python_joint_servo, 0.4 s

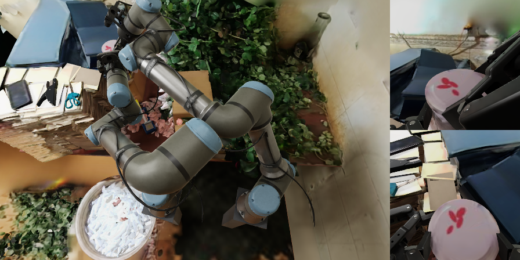R joints -25 -125 -43 -64 109 -25, 545 446 474, 9 68 -73, 99 -9 4, 83. L joints -29 -79 -129 13 63 7, 535 450 456, 92 34 -20, 35 -94 0, 80. Camera -169 49 1098, 48 3 -88, 7 -100 0
right.servo_j([-0.434, -2.186, -0.751, -1.121, 1.905, -0.443])
right.gripper.move(0.083)
left.servo_j([-0.510, -1.375, -2.248, 0.234, 1.099, 0.114])
left.gripper.move(0.080)

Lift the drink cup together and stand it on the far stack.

right.servo_j([-0.439, -2.183, -0.685, -1.194, 1.915, -0.449])
right.gripper.move(0.062)
left.servo_j([-0.528, -1.329, -2.205, 0.151, 1.111, 0.109])
left.gripper.move(0.062)
